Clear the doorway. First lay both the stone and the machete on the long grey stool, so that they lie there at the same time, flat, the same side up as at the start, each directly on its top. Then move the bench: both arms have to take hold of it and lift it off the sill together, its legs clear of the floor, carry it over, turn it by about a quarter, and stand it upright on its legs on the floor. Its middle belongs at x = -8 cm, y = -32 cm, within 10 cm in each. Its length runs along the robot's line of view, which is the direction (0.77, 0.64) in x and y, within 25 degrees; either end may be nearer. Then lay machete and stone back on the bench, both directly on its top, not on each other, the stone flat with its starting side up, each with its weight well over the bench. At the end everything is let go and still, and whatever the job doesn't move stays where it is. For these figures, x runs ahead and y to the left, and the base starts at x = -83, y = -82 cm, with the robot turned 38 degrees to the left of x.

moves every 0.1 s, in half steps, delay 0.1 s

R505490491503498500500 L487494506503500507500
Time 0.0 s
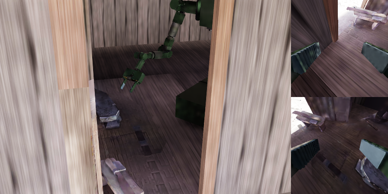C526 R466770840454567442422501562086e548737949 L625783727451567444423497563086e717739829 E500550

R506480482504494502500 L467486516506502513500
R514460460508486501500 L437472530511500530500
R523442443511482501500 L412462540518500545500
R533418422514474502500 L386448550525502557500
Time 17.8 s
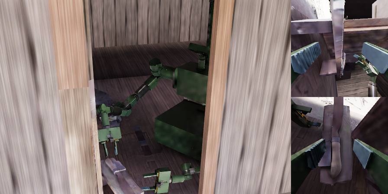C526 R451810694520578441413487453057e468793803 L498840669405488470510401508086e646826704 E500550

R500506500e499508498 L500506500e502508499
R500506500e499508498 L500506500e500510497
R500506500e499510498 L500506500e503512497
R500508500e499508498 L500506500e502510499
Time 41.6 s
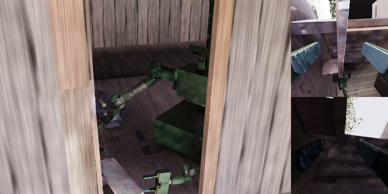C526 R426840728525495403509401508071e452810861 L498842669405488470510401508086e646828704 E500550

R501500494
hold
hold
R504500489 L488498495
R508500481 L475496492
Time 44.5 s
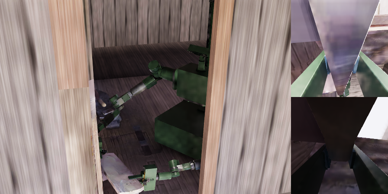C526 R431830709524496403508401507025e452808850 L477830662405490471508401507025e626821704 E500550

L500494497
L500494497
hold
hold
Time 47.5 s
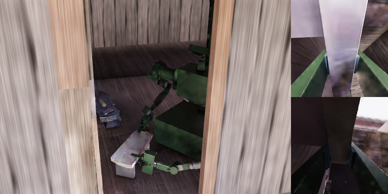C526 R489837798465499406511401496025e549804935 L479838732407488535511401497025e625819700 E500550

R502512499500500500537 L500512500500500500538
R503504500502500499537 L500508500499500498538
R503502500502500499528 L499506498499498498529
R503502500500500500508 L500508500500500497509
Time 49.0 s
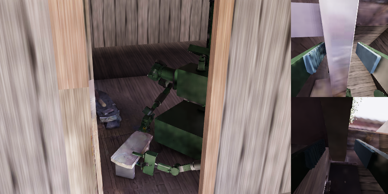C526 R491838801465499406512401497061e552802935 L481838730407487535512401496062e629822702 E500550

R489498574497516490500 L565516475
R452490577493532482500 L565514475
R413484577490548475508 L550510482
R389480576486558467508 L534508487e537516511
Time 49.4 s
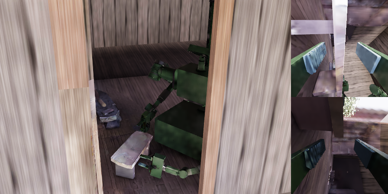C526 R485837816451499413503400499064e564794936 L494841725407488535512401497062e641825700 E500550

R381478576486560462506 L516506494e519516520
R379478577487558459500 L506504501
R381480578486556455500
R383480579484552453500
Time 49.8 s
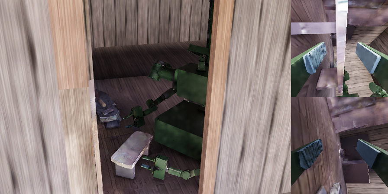C526 R460833833420512441476404513072e576794927 L497842724407488534511401497062e646827702 E500550

R385478577483548449500 Le501508517
R385478577484546446500 Le501510520
R394478583482544444500
R402480589481542443500
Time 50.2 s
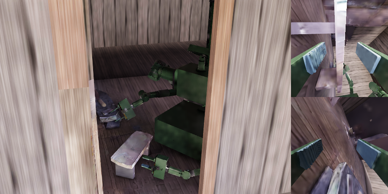C526 R436830851414541470449422537072e567807920 L497841724407488534512401497062e646828704 E500550

R428484604479536440500
R451484616476530440500
R482490629476520440500e380440600 Le501510520
R504494634473514439500e427418600 Le499510521
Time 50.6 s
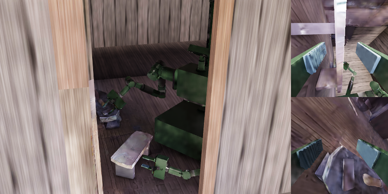C526 R423827873435573479434459563072e535815925 L498841723407488534512401497062e646828704 E500550

R514498618475510448500
R513498598480508457500
R509500565487506472500
R505498540492504484500
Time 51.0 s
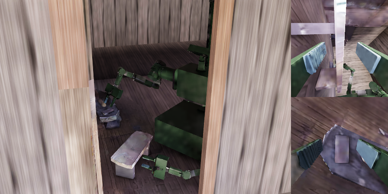C526 R425827896461587470431494572072e524803939 L498841723407488534512401497062e646829706 E500550

R503500516496500493500
R501502504
hold
hold
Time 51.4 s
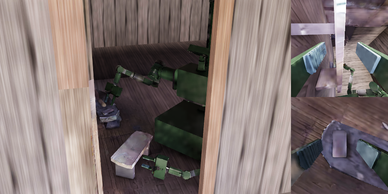C526 R426827899466588468431500573072e523800941 L498841723407488534512401497062e646829707 E500550

hold
R497512497
R494522492
R487546487
R482568481
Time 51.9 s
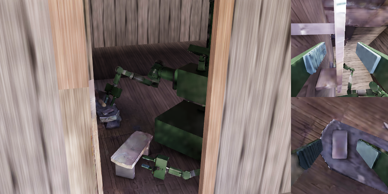C526 R425831898466589468431500572072e523801940 L498841723407488534512401497062e646830707 E500550

R489566486
R494556492
R497538497
R499526498
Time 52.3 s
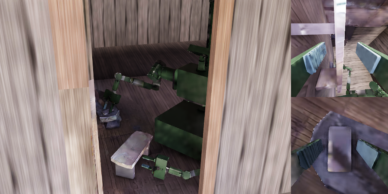C526 R423843896466589468431500572072e524806936 L498841723407488534512401497062e646830707 E500550

R500512500500502500460
R501504502500502500460
R500502500500500500460
R500500500500500500460
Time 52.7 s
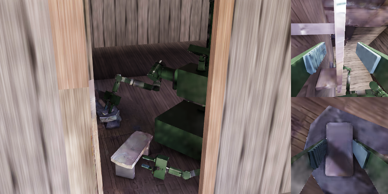C526 R423845896466589468431500573052e525807935 L498841723407488534512401497062e646830707 E500550

R500500500500500500460
R500500500500500500460
R500490500
R500480500
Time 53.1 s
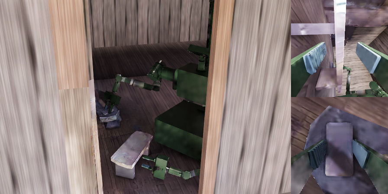C526 R423845896466589468431500573052e525807935 L498841723407488534512401497062e646830707 E500550

R500462500
R500448500
R500456500
R500470500
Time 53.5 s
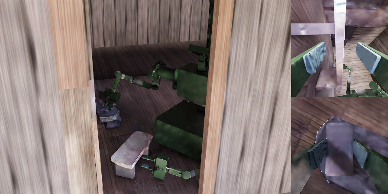C526 R423837896466588468431500573052e523805937 L498841723407488534512401497062e646830707 E500550

R497486500
R497496500
hold
hold
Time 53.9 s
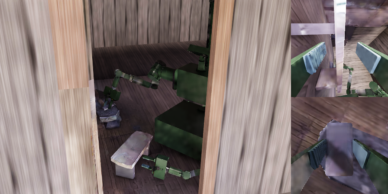C526 R423835896466588468431500573052e521804938 L498841723407488534512401497062e646830707 E500550

hold
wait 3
R504500486500498500490
R507498474
R514494442498494501490
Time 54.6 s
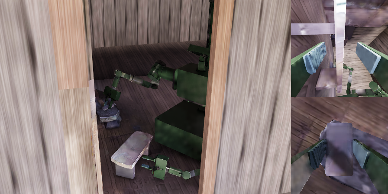C526 R424834894466589468431500572052e521804938 L498841723407488534512401497062e646830707 E500550

R520492414498490501490
R524488384498486501490
R527486366498484501490
R531484358498484501490
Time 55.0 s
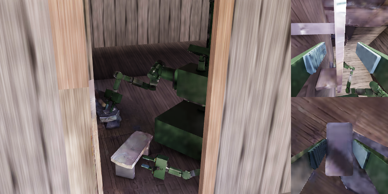C526 R428832874469588464426501567052e515806935 L498841723407488534512401497062e646830707 E500550

R531484358498484501490
R531484358500484503490
R529484359500484503490
R529484359500484503490
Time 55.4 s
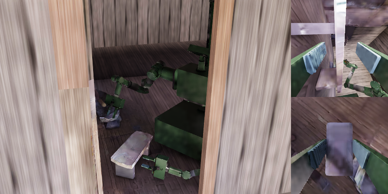C526 R435830844473588460419502559052e499810927 L497841723407488534512401497062e646830707 E500550

R528482358500484503490
R532480357498484504490
R533480355498486504490
R538484357498488504490
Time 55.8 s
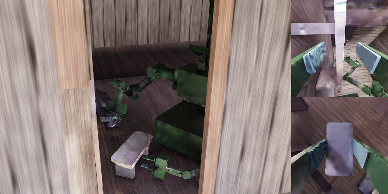C526 R441827819476588458414501550052e480815911 L497841723407488534512401497062e646830707 E500550

R542484356499488506490
R547486357501490504490
R552486359501492504490
R556488360499492506490e487502350
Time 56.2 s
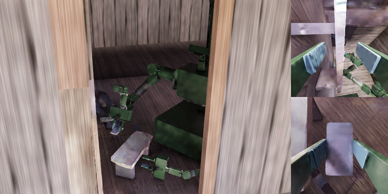C526 R452825786477587457410498543052e469822874 L497841723407488534512401497062e646830707 E500550

R560490362501494507490e496492358
R562492365504494507490
R568492366502494506490
R568492366502496506490
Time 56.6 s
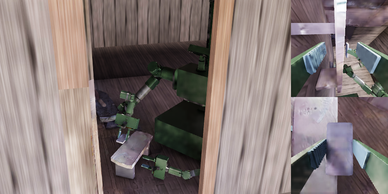C526 R464824758475587458408493539052e470821844 L497841723407488534512401497062e646830707 E500550

R568492369502496506490
R557506390501496507490
R547520409502498506490
R526536450
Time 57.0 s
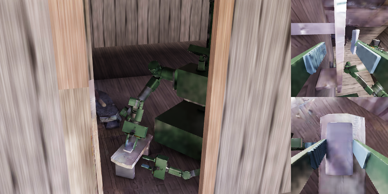C526 R477825733472587459408488537052e477817822 L498841723407488534512401497062e646830707 E500550

R510542484
R502540499
R500532500
R498516501500500500520
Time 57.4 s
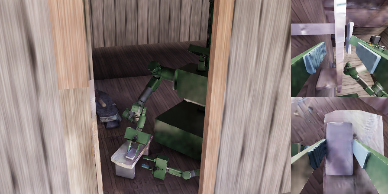C526 R480832728472587459408488536052e480819820 L498841723407488534512401497062e646830707 E500550

R498506501500500500520
R500502500500500500515
hold
hold
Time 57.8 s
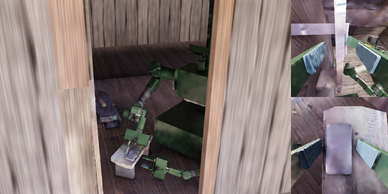C526 R480834728472587459408488536071e480819821 L498841723407488534512401497062e646830707 E500550

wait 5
R500486500
R500472500
R493448516497500500500
R484430534496502498500
R460454577492506494500
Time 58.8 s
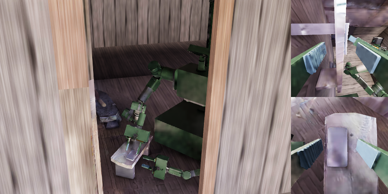C526 R479826730473587458408488537071e478818822 L498841723407488534512401497062e646830707 E500550

R442482615490508490500
R433498636491510489495
R434496634490510490495
R434496634490510490500
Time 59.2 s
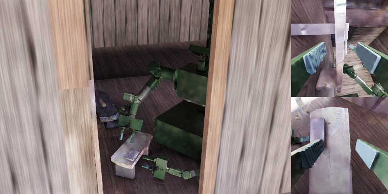C526 R467820753476585453410498543068e472821840 L498841723407488534512401497062e646830707 E500550

R434496634490510490500
R433496636490512490495
R433496636490512490495
R436498636489516493500
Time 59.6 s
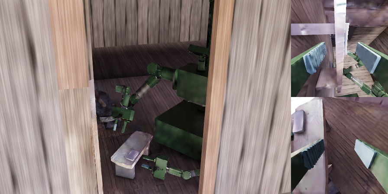C526 R453819781478582448413508549063e471823871 L498841723407488534512401497062e646830707 E500550

R437500637491520495500
R437504637492528499500
R437506637493534504500
R440510638494540508495
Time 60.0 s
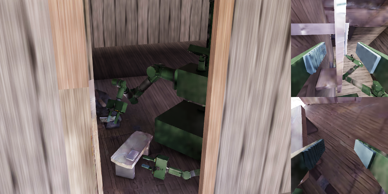C526 R439818809469578446424514563062e482819903 L498841723407488534512401497062e646830707 E500550

R438512639493546511495
R441516639496554514500
R441516639496560517500
R443518638495566519500
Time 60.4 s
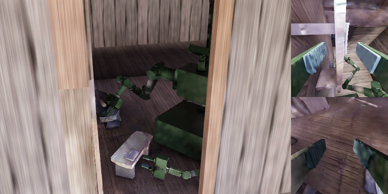C526 R425819838444571458449511586058e507820917 L498841723407488534512401497062e646830707 E500550

R441520639495572522500
R446520638497574521500
R450518637498574520500
R457512639496574511500
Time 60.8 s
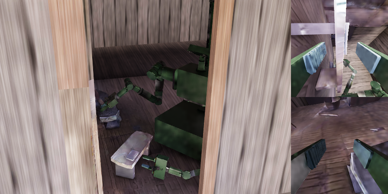C526 R413823869420560494499508600058e528827908 L498841723407488534512401497062e646830707 E500550

R465508643494574502500
R475500645492572491500
R482496645489570483500
R489488644486570477500
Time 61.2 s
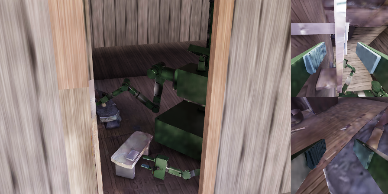C526 R407825900429562534551511586058e519833892 L497841723407488534512401497062e646830707 E500550

R496486643484568472500
R497484625485560473500
R499484605488550476500
R499488571492532484500
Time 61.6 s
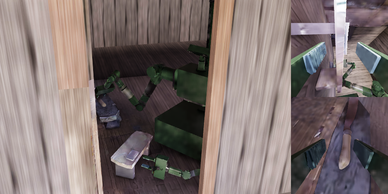C526 R407823928464577553585504552058e490828891 L497841723407488534512401497062e646830707 E500550

R497490544495520491500
R500496518497510497500e476490494
R499498506e491500489
hold
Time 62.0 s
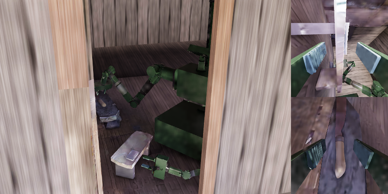C526 R407822936476581554592500540058e480823893 L497841723407488534512401497062e646830707 E500550

hold
hold
R496510508507500502500
R493520516515500506500
R485542536533500514500
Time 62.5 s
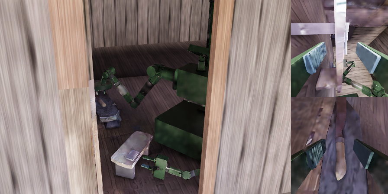C526 R406822937475579557592500540058e483824892 L498841723407488534512401497062e646830707 E500550

R477560550545500520500
R478572549545498517500
R481574547542498517500
R490562529525498508500
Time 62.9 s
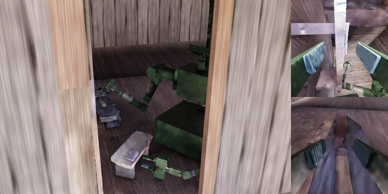C526 R401832946467557575592501540058e498830892 L498841723407488534512401497062e646830707 E500550

R497548513508498501500
R498530507
R498520504
R498512501500500500460
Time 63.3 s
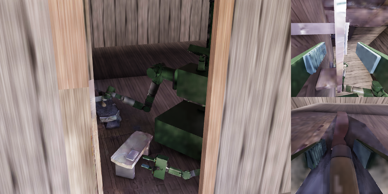C526 R400843950464547580591501541058e506832892 L498841723407488534512401497062e646830707 E500550

R500502500500500500460
R500500500500500500460
R500500500500500500463
R500500500500500500463
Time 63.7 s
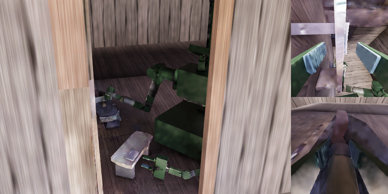C526 R400844950464547581591500541037e506832892 L498841723407488534512401497062e646830707 E500550

R500502500500502500463
R500488500503500500490
R500474500504500502490
R500452503508500504490
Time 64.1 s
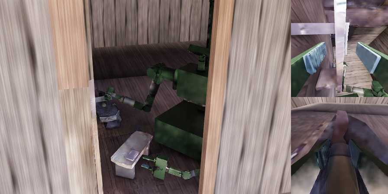C526 R400843950464547581591500540037e506832892 L498841723407488534512401497062e646830707 E500550

R500432503512500505490
R498444501509500505490
R498462501505500503490
R500482500
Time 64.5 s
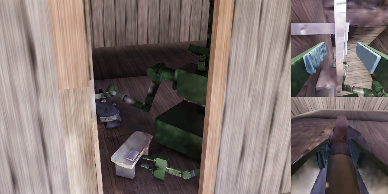C526 R400833950463541583592501540037e505832893 L498841723407488534512401497062e646830707 E500550

R498492501
hold
hold
R503496487502494499490
R504494473502488499490
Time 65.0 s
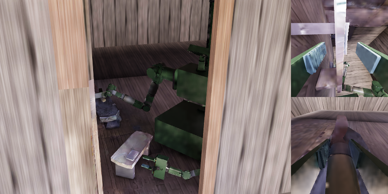C526 R400831950462541583591500541037e506832894 L498841723407488534512401497062e646830707 E500550

R511494441500474500490
R516492416501462502490
R523492387500450500490
R528490368500442500490
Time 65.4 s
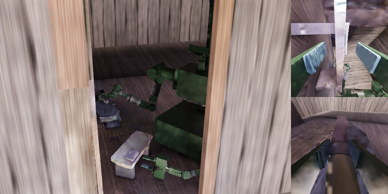C526 R403829935444540573580501560037e518832897 L498841723407488534512401497062e646830707 E500550

R532488360500438500490
R537490360502438499490
R542490362502438499490
R543492363500438500490
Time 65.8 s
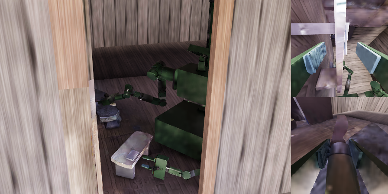C526 R409827905418540541545501590037e539825908 L498841723407488534512401497062e646830707 E500550

R548492364500440500490e563438570
R551494364502440499490e545436570
R554494364500442500490
R555492366500442500490
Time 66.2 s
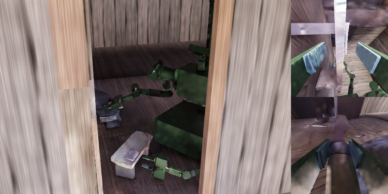C526 R419825876409540501501501600037e550812924 L498841723407488534512401497062e646830707 E500550

R555492366501442502490
R555492366501440502490
R557492365500440500490
R556492363500440500490
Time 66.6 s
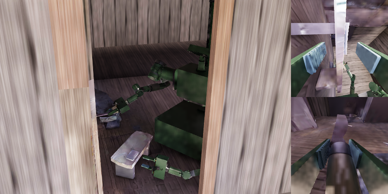C526 R431823847417540462459501591037e542799940 L498841723407488534512401497062e646830707 E500550

R557492365501446502490e384478529
R561490367503448503490e380498506
R564488367501454504490
R565490368501460504490
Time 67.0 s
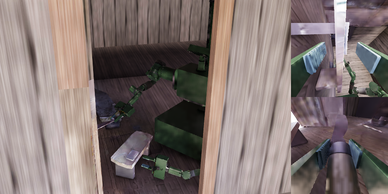C526 R443822819437540433427500568037e519795945 L497841723407488534512401497062e646830707 E500550

R566488370502468506490
R567486371502472509490
R573486372500476510490
R574488373500480510490
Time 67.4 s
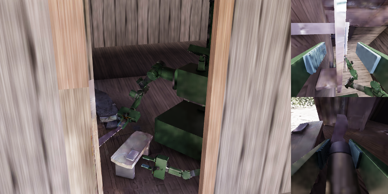C526 R458821792453540421413495549037e502809930 L497841723407488534512401497062e646830707 E500550

R573488378499484508490
R569488383499486508490e522588360
R550512417502490506490e529558403
R532536448506494501490
